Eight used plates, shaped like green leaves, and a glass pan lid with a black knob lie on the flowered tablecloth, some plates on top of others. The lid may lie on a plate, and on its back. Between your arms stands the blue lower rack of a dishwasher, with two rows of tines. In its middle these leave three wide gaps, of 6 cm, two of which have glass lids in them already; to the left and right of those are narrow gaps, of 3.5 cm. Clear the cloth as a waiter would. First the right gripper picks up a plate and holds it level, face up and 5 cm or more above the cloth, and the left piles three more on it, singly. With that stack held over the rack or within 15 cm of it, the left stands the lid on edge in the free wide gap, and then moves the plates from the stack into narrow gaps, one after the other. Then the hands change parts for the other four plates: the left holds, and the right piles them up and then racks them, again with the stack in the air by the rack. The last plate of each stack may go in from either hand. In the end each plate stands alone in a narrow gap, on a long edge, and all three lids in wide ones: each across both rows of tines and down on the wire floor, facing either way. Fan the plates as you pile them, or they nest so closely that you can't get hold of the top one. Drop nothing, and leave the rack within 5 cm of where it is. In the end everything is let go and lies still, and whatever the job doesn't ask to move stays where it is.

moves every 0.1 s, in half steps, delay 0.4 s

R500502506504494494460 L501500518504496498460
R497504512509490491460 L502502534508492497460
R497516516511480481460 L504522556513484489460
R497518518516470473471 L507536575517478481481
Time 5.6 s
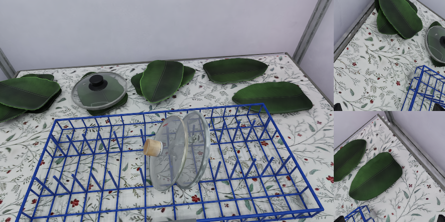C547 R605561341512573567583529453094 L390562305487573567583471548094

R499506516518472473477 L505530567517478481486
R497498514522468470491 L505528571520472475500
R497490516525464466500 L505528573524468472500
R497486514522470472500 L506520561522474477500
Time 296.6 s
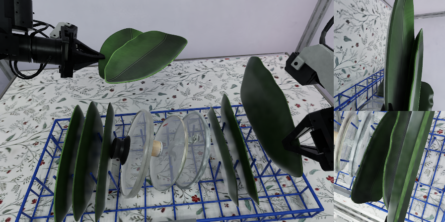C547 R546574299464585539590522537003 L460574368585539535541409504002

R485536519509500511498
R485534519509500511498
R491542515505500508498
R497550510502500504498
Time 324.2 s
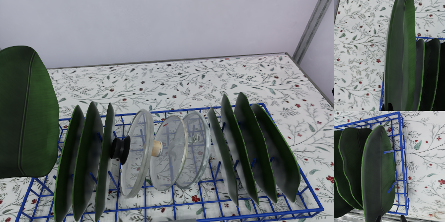C547 R574566318470593521595531498019 L434554305482581556598510517002

L470516496500492522499
L470516496500492522499
L472512496501494520499
L476504498501494518499
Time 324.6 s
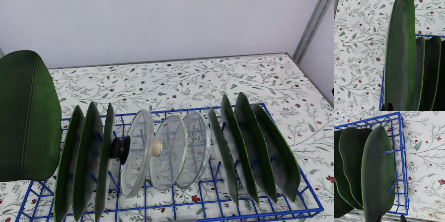C547 R573566319470593521595531498019 L435555305481581555598511518002

L480498501503496512499
L486496501501498508499
L494496500
L498498500
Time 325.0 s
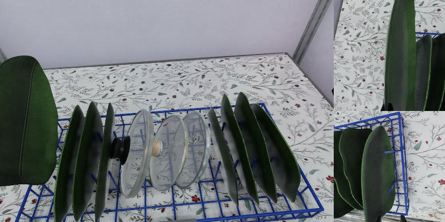C547 R573566319470593522595531498019 L433557304475581554597517519002

hold
hold
hold
L508502501494502498499
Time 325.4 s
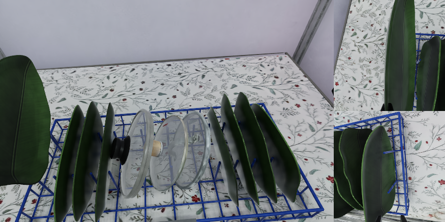C547 R573566319470593522595531498019 L431557304471579554596521521002

L514506503488504497499
L518520505480506499499
L522528508474508500499
L522540508470510498499
L520546505466508498499
L520552505464508495499
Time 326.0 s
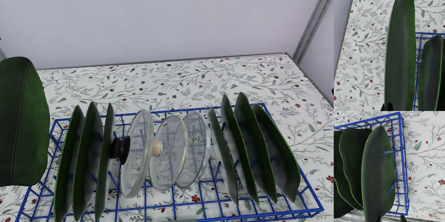C547 R573566319470593522595531498019 L432558304470579553595523520002

L522554506464508495499
L522556506464508495499
L522554506464508493499
L522554508465508491499
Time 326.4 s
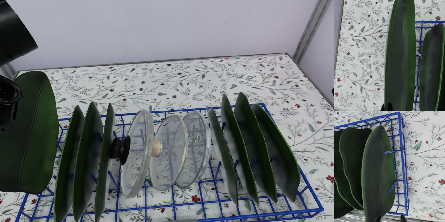C547 R573566319470593522595531498019 L434565306468584543595528515002

L521554510465506489499
L521552514469506488499
L523550516473504488499
L519548509479504488499
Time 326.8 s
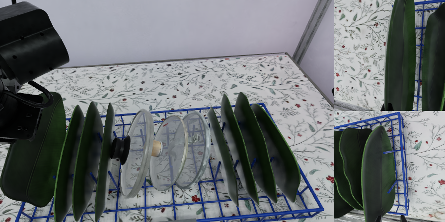C547 R573566319470593522595531498019 L435574307466589529594534508002

L516548501483502491499
L508530495486502493499
L497520486486502497499
L497514486486500497499
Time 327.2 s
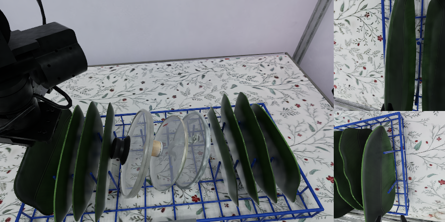C547 R573566319470593522595531498019 L436583310465592517594535503002

L497512486488500497499
L499510486488500497499
L499510486488500495499
L499508486488500495519
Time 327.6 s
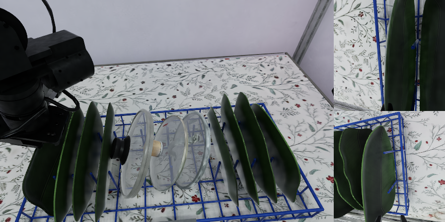C547 R573566319470593522595531498019 L437586310466593516594535501002

L499506486488500495519
L499504486488500497516
L499504486488500497500
L499480486498498498500
L499456486510496499500
L507434488518498497500
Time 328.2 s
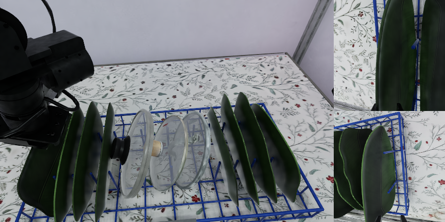C547 R573566319470593522595531498019 L437586310466593516594535501019

L515416493529498494500
L506410494534504478500
L488412495537506465500
L462420495537508457500
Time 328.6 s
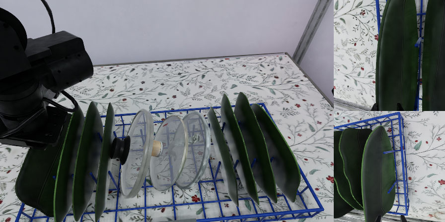C547 R573566319470593522595531498019 L436585310464592515593536501019

L452428497537510455500
L452442497533512456500
L462452495531514458500
L480466499520512467500
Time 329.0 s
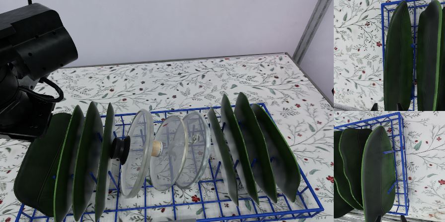C547 R573566319470593522595531498019 L436574309471591530596529505019

L496476502514512475500
L508486507507510482500
L510496507503508486500
L504494502503506488500
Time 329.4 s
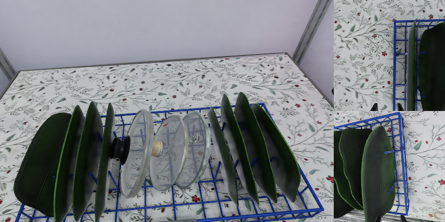C547 R573566319470593522595531498019 L424565306487588546599511508019

L500490500503504488500
L500488498505504488500
L506490498503506488500
L510494499503506490500
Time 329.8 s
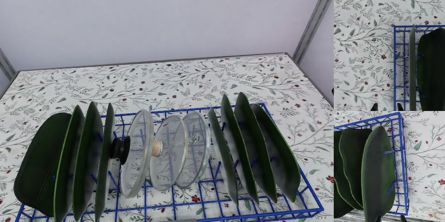C547 R573566319470593522595531498019 L422563307492587549600506507019

L512498501501506490500
L512498501501506490500
L512498501501506490500
L512498501503506492500
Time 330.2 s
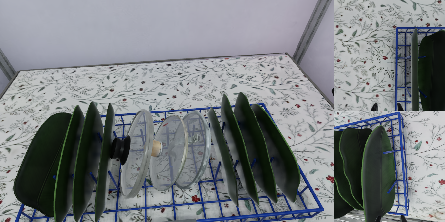C547 R573566319470593522595531498019 L420561306492586550600504508019

L510496501502504494500
L508496503
L504498502
hold
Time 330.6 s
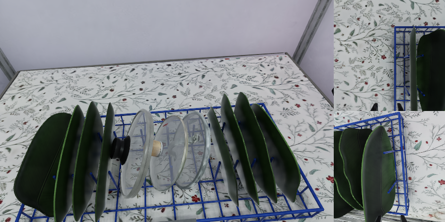C547 R573566319470593522595531498019 L421562306494587550600502507019

hold
hold
hold
hold
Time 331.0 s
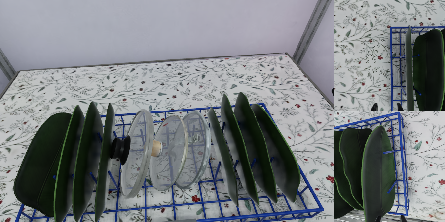C547 R573566319470593522595531498019 L422561306497586551600500505019

hold
hold
hold
hold
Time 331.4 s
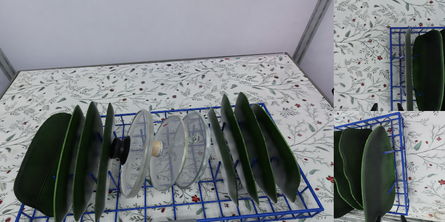C547 R573566319470593522595531498019 L422561306497586551600500505019

hold
hold
hold
hold
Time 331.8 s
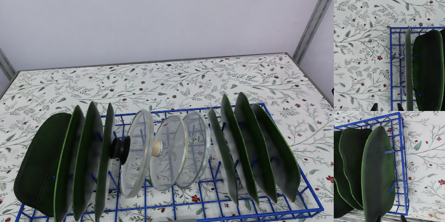C547 R573566319470593522595531498019 L422561306497586551600500505019

hold
hold
hold
hold
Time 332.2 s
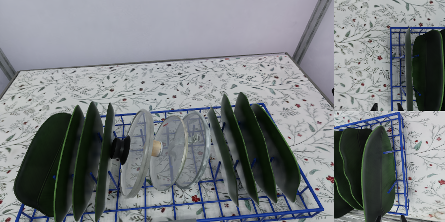C547 R573566319470593522595531498019 L422561306497586551600500505019

done
